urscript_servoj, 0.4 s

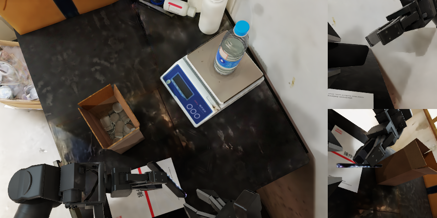R joints 36 -44 -7 -157 -71 50 -12, 248 -84 133, 50 67 -55, 57 -73 -38, 41. L joints -16 35 -30 -95 -29 -60 -40, 307 -4 103, -7 -95 -29, -24 30 -92, 42. Camera 311 -36 866, 23 0 -97, -12 -99 -3
servoj([0.6204, -0.7739, -0.1298, -2.7437, -1.2384, 0.8709, -0.2129]) # right
rq_move(156) # right
servoj([-0.2782, 0.6049, -0.5254, -1.6514, -0.5068, -1.0500, -0.6926]) # left
rq_move(154) # left

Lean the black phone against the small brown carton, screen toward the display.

servoj([0.5936, -0.7670, -0.0950, -2.7290, -1.2281, 0.8772, -0.2214]) # right
rq_move(169) # right
servoj([-0.2793, 0.6015, -0.5261, -1.6506, -0.5078, -1.0500, -0.6933]) # left
rq_move(179) # left
